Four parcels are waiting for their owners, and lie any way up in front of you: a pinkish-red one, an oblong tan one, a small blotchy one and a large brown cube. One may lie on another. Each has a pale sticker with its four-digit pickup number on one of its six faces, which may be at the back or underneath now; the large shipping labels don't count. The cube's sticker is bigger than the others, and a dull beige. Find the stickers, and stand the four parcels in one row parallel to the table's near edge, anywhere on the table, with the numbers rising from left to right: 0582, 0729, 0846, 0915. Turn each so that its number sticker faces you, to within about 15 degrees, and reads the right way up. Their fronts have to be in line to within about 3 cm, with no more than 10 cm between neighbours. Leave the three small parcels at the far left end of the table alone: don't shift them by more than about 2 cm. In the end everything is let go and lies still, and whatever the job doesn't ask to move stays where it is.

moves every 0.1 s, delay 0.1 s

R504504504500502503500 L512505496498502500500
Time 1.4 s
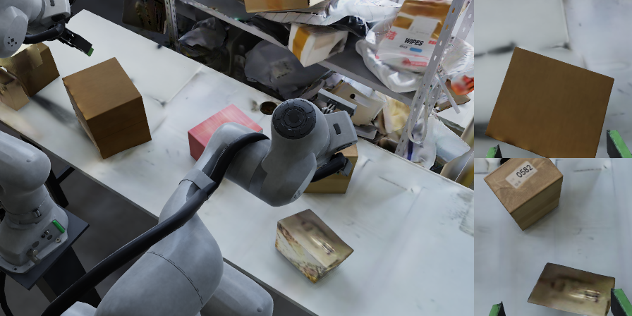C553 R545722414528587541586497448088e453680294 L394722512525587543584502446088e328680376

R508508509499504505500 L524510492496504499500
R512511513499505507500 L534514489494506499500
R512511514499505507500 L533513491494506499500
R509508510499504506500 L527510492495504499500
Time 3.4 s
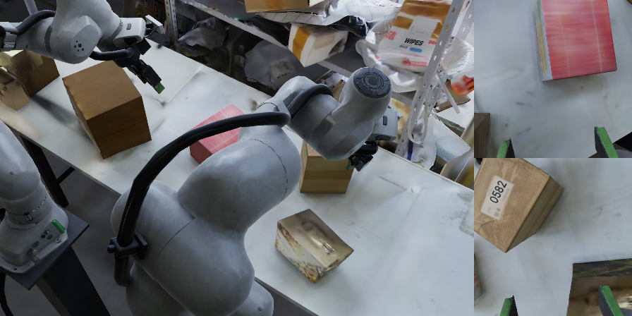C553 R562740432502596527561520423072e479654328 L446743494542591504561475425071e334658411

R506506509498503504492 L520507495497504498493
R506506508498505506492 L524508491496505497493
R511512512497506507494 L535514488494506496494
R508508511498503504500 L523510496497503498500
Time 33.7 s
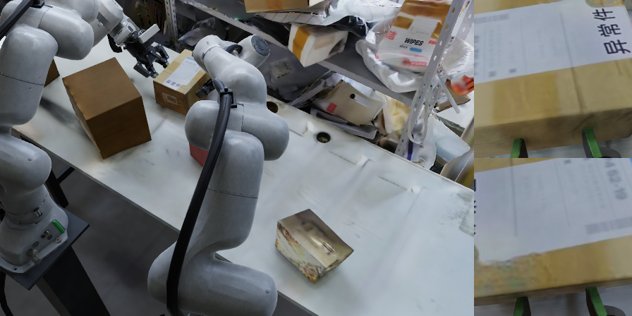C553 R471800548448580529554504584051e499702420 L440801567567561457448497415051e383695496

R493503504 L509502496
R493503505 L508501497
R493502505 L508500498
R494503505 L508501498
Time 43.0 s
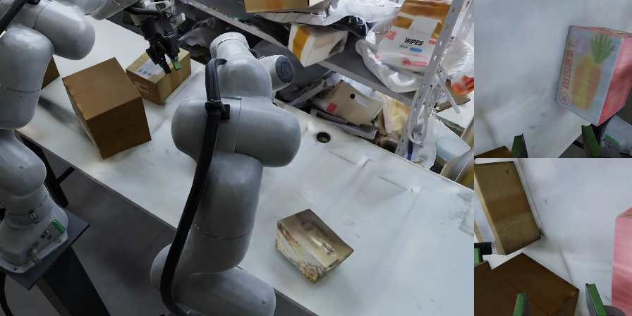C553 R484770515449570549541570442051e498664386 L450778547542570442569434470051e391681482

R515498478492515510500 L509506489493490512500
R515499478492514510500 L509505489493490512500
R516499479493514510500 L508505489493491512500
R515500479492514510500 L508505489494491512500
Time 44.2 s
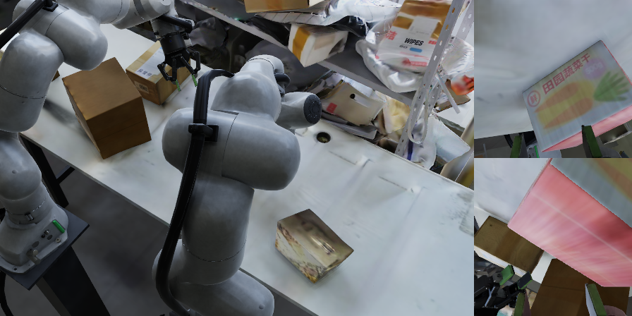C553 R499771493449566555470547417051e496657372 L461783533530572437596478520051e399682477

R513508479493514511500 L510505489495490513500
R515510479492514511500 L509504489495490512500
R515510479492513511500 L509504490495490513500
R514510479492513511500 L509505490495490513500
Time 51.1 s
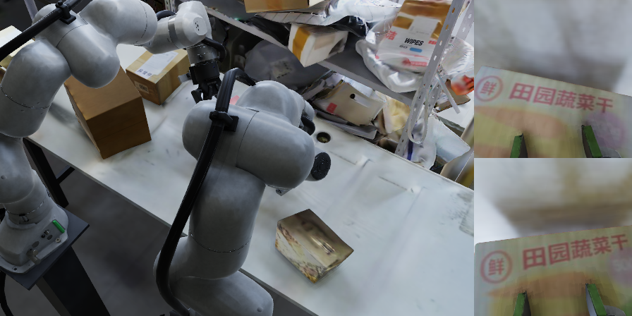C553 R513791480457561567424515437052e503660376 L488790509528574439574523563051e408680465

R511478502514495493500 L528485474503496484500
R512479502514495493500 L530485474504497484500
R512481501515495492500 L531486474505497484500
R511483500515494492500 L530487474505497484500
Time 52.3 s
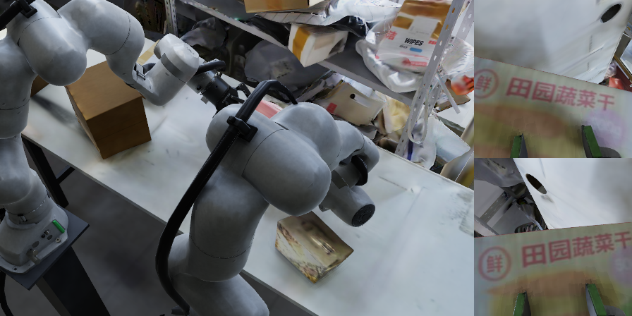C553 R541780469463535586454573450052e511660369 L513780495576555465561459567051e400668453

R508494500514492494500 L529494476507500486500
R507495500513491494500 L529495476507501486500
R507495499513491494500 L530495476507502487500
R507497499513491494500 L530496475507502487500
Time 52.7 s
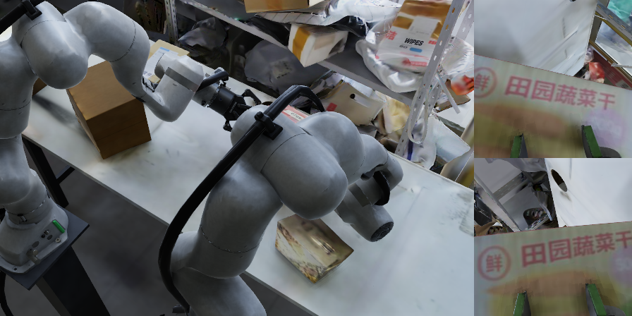C553 R550779466460524588467586462052e520664371 L521779490585545472552440561051e402669452

R507497499514491494500 L530497475508502487500
R508500499514491494500 L530498475508502486500
R508500499514491494500 L531498475509503486500
R508502498514490494500 L532501474509503487500
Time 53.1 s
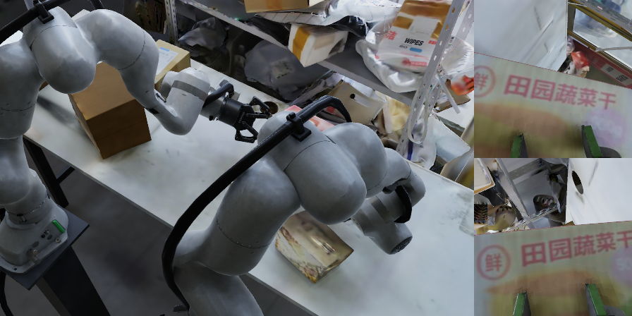C553 R559780463455513588481595476052e530671373 L530780485591534477541424551051e407672452

R508505498514490494500 L532504474510503487500
R509508498513490494500 L530506475509503488500
R506508498512491495500 L526506477508503489500
R501504500509492497500 L521503481506503492500
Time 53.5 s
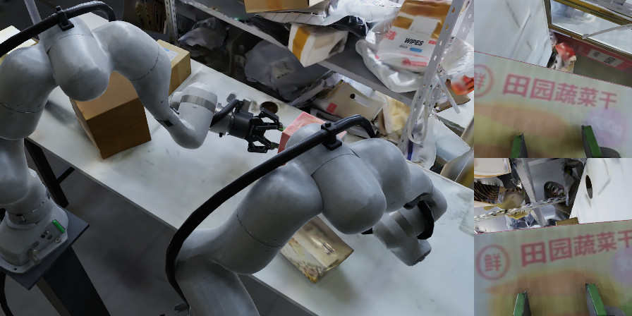C553 R568784459448503586494600493052e542682375 L538784480595522480529412538051e413678452

R497505502506494499500 L515503484504502495500
R495505502504495500500 L511504487502502497500
R494506503503496500500 L509505489501502497500
R493502503502497500500 L509502489500502497500
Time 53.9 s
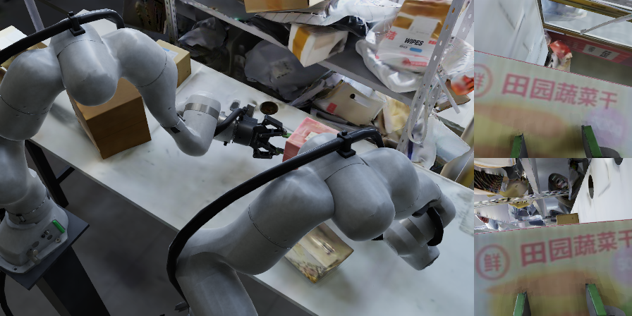C553 R571787457445499583498600500052e547689376 L541787478596519480524408532051e416682453

R492501503 L508501491
R491502504 L506501492
R491502504501497501500 L506501492
R492502504501497501500 L506501492
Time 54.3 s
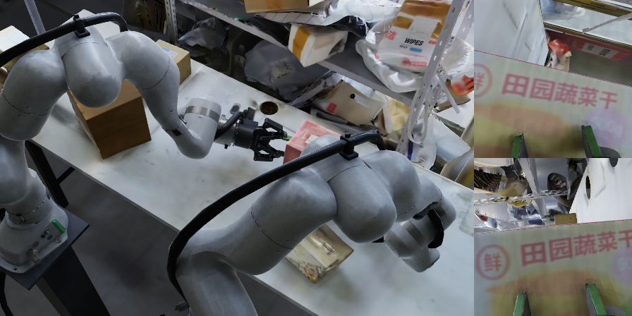C553 R572790457444499583498600500052e549691376 L541790478596518480523408532051e418684453

R493501503 L506500492
R493503503 L506502492
R492504503 L505503493
R492502503 L505502494
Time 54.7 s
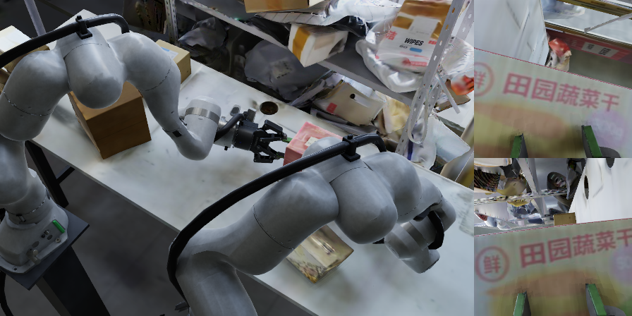C553 R572791457444498583498600501051e549692376 L541791477596517480523408532051e418685454

R491501503 L505499494
R491501503 L505499494
R492501503 L505499494
R492501503 L505499494
R492501503 L505499494
R492501503 L505499494
R492501503 L505499494
R492501503 L505499494
R492501503 L505499494
R492501503 L505499494
R492501503 L505499494
R492501503 L505499494
R495501501 L502499496
R498501499 L499499498
R503498495 L493495502
R509495492 L488492506
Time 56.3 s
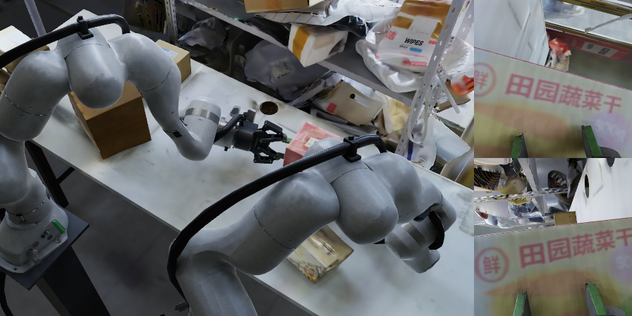C553 R572791457443498582498600501051e550693376 L541792477596517480523408532051e418684454

R510486492 L489482506
R506480495 L493477502
R500478499 L498477497
R498481499 L499481498
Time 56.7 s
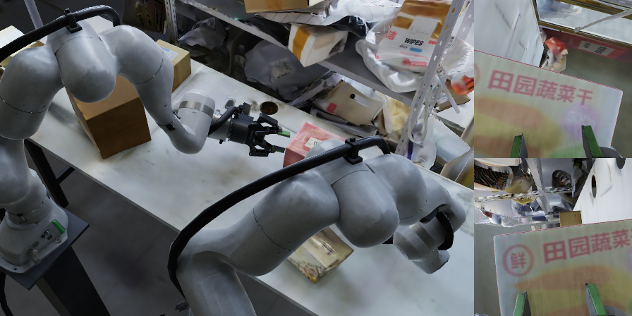C553 R576785455443497582498600502051e549691374 L538785480597516479522408532051e414680454

R499480498 L500479498501502501500
R501475497499499499500 L500475499501504501500
R508466494498496494500 L499466499501505501500
R513461490497493491500 L498463500501505501500
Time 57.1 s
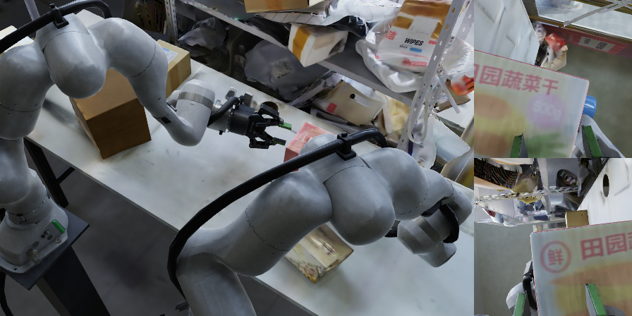C553 R577775454442499581500600502051e546685372 L538775480596517477524407530051e410675452

R515471490497490490500 L497462500502506501500
R514484491498489490500 L497463499503507501500
R509497494498492493500 L498475500502506501500
R508496495499491492500 L498493501503509501500
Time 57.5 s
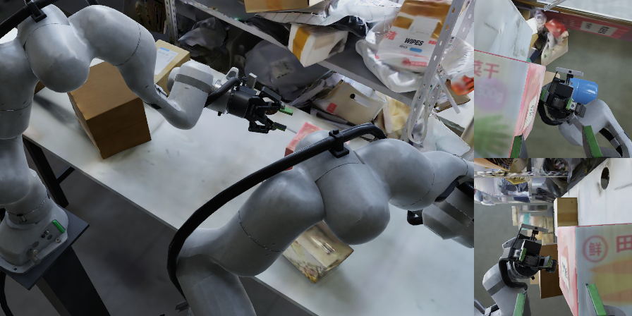C553 R583764451433510574515599500051e543681370 L537760480594519470526407524051e404670451

R507495495499488490500 L498507500504513500500
R506494498499484489500 L497512504504516499500
R504495501499484490500 L498513505504515498500
R497496503501484491500 L498513502504515497500
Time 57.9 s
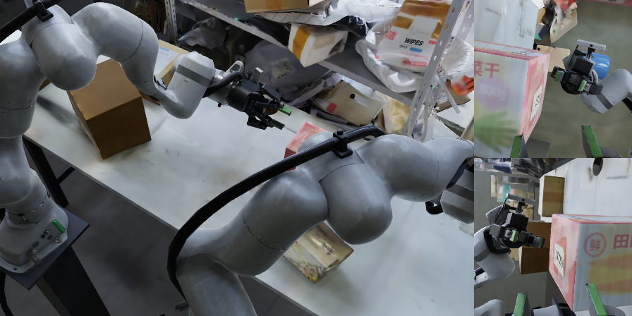C553 R586761450423522560530595505051e545684373 L535763481586520453529405512051e407674456

R494495505501483492500 L499514501503515495500
R489496508501483493500 L498513503502515494500
R487497511502483494500 L497514504502515494500
R485508511502485496500 L498514503502515493500
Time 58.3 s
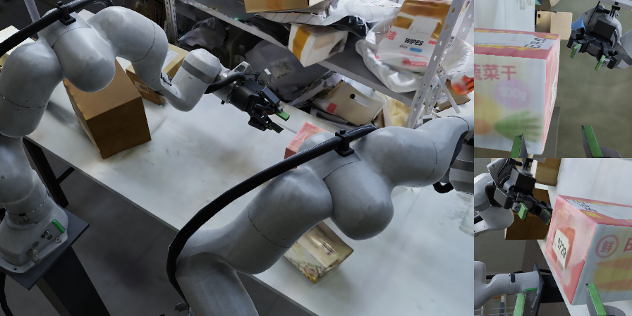C553 R582759453414528543538591515051e547689376 L534769482577517439524403503051e412682462

R487516509502488498500 L498512503501514492500
R492517506501493499500 L499509503500509494500
R496513503500495499500 L499506502499507495500
R498509502500496499500 L499504500500507495500
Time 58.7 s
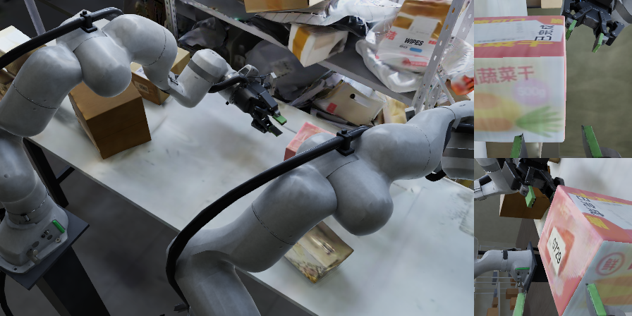C553 R577764457410529532537590523051e548694381 L533774483568511427514401499051e416694470

R496512502500497500500 L499505501499507495500
R496513502500498500500 L499506503499505496500
R499506500 L500501501500503497500
R499504500 L500500500500503498500
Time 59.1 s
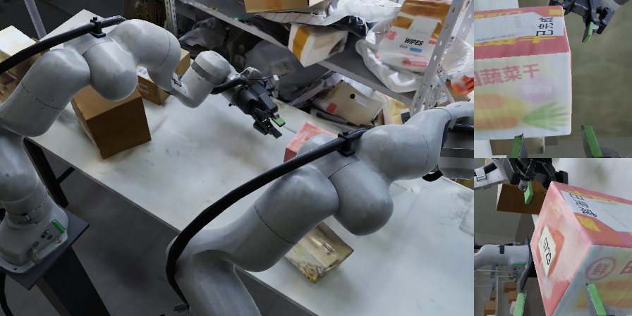C553 R576768457409529529537589526051e549697383 L533777483562506422508400499051e418700473

R499507500 L499501500500503498500
R499509500499499499500 L499503501499503497500
R499510500 L499503502499503496500
R500508500 L499502501499503497500
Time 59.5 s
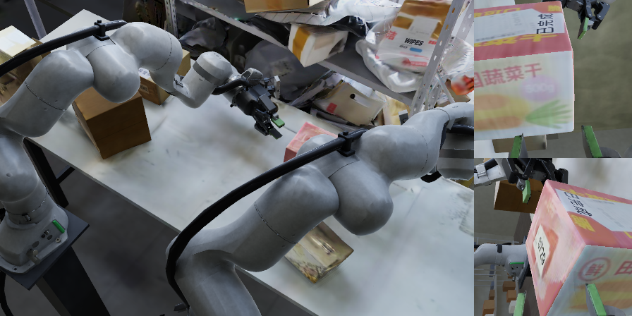C553 R575770458409530528537589526051e549698383 L532778483560503420504400499051e418704475

R500505500 L500501501
R500502500
L500497500
hold
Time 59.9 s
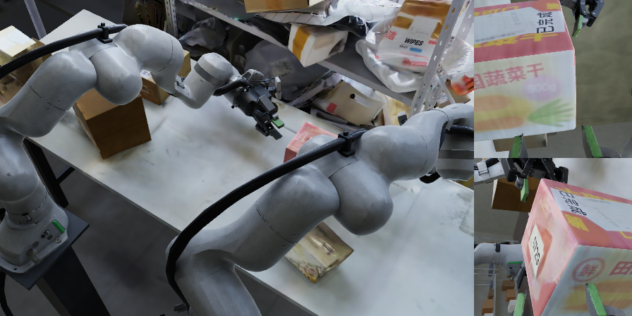C553 R575772458409530528537589526051e549698383 L532778483558502419502400499051e419706476

hold
hold
hold
hold
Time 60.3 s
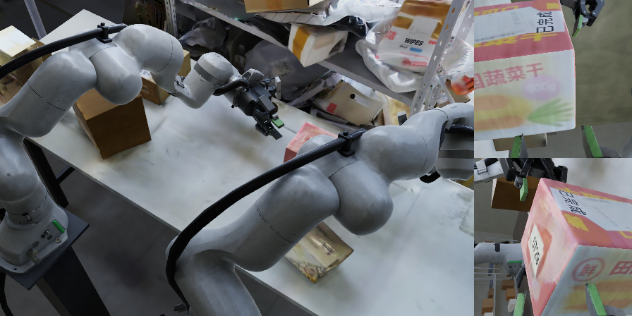C553 R575772458409530528537589525051e549698383 L532778483558502419502400499051e419706476

hold
hold
hold
R500511499501499501500 L501506500
R500521498501499502500 L502512499
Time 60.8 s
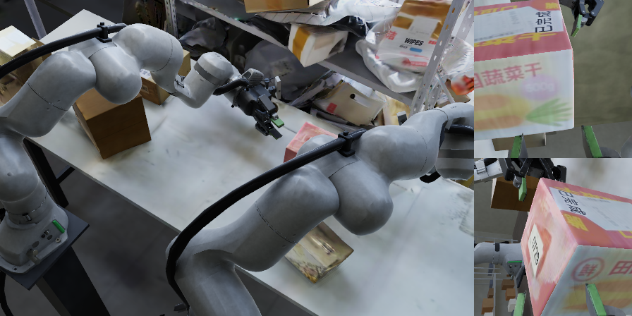C553 R575772458409530528537589526051e550701384 L532778483558502419502400499051e419707476

R500532498502497506500 L505518498
R500533498503496508500 L507520497500501499500
R499531499504495511500 L512519495
R498529499504495512500 L514518493
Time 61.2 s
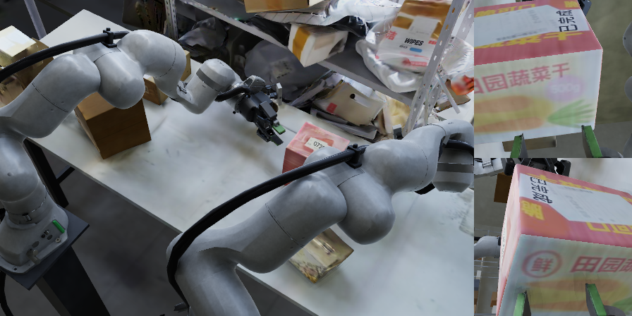C553 R574785457405521524528591529051e554712385 L534785482558502418502400499051e420712477

R497519502503497508500 L516513492
R498512503501499503500 L516508492
R497500504 L514504493
R496500503 L512502494
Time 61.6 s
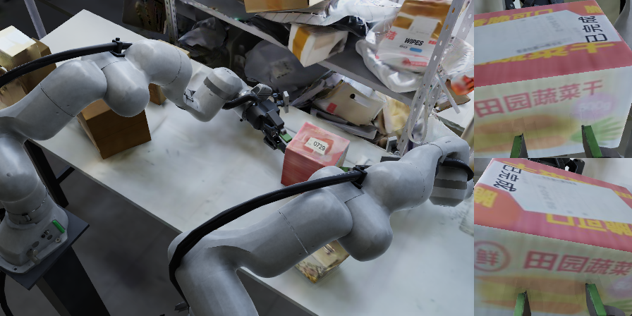C553 R573792457403512522519593533051e557728385 L539790479558502418502400499051e423718476

R494503502 L509501496
R494501502 L507500497
R492499505 L508501495
R489499507 L511501493
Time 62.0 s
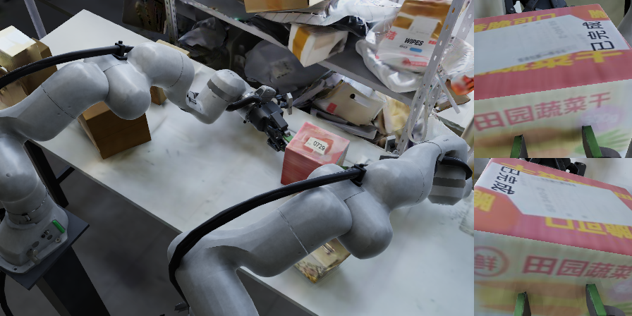C553 R572793458403513522519593532051e557726385 L541790478557502418502400499051e423720476

R487497508 L513499492
R486495510 L514497490
R486487511 L514488490
R487479511501499503500 L513480489
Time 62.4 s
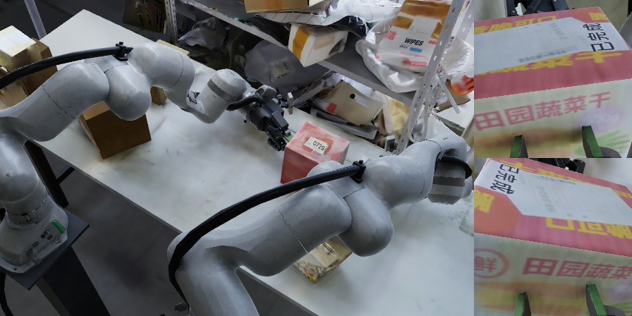C553 R572792457404514522521592532051e557723385 L542790478557502418502400499051e423720476

R489475510501499503500 L511476490
R491477509501499503500 L508479491
R491487509501500503500 L508489491
R491493509501500503500 L508495491
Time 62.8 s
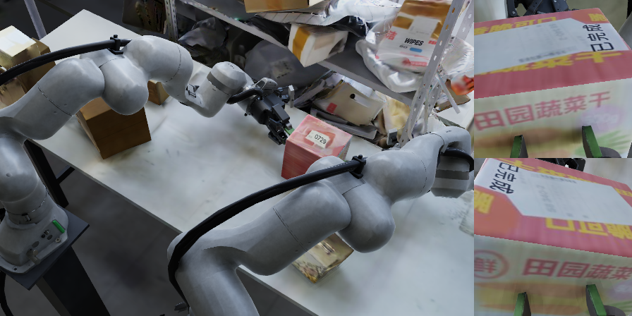C553 R572785457403514521521592532051e556719385 L542782478557503418502400499051e422715475

R491496508501500503500 L509499491
R492496509 L509498492
R492495509 L509498492
R492495509 L509498492
R492495509 L509498492
R492495509 L509498492
R492495509 L509498492
R492495509 L509498492
R492495509 L509498492
R492495509 L509498492
R492495509 L509498491
R483494516504499500500 L504496497503502497500
R475492524507498497500 L498494502507503495500
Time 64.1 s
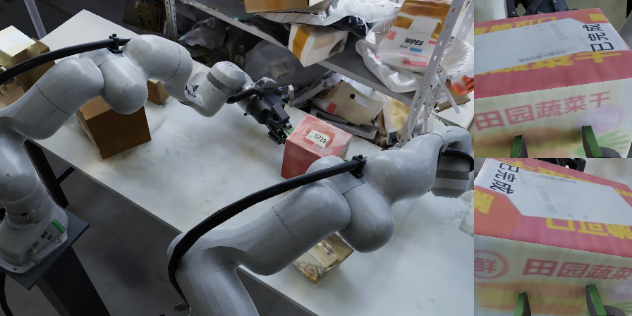C553 R571785457403514521520592533051e555718385 L542782478557503418502400498051e422713475

R465489531509496494500 L489491510510504494500
R462488533510495493500 L486491512511504493500
R462489533511496493500 L484492511511505493500
R462490532511496493500 L485493512511505493500
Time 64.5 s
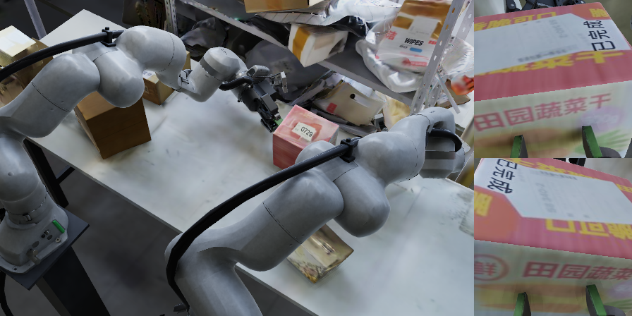C553 R563782466404523519529584546051e551709389 L533780487553511416493402483051e419710478

R469491525508497495500 L494495505508503495500
R469492525508497495500 L494495506508503495500
R467493528510497494500 L491497508510503494500
R468493525508498496500 L493496507508503495500
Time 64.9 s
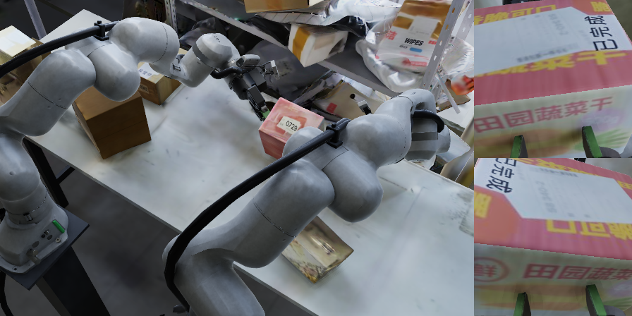C553 R555781474407532518536574557051e545700392 L524778494549519415484406470051e416707480

R466492526507497495500 L491495509508503495500
R467494527510498494500 L492498508511504494500
R469494524508498495500 L494498506509502496500
R466493525507498494500 L492496509508502496500
